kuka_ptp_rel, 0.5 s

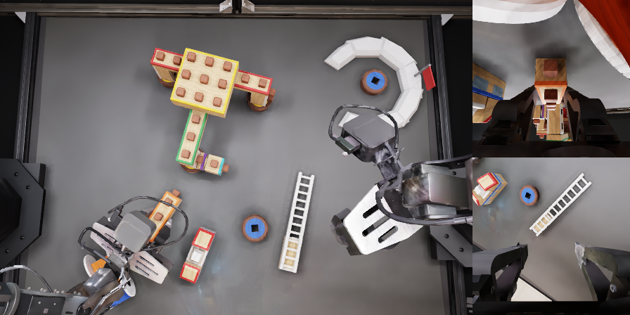R joints -3 -18 27 6 67 55, -13 -163 208, -11 27 -96, 48 -83 -29, 55. L joints -30 12 46 63 51 -137, -14 146 26, 59 -38 -71, 54 84 0, 31. Camera 3 0 712, 14 0 -99, 0 -100 0

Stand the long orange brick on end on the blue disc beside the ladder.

R: PTP_REL {A1 -0.07, A2 -4.95, A3 0.76, A4 -1.09, A5 3.41, A6 -11.33}
R: GRIP(56.2)
L: PTP_REL {A1 4.32, A2 -6.15, A3 -10.59, A4 -15.29, A5 11.85, A6 15.35}
L: GRIP(0.0)
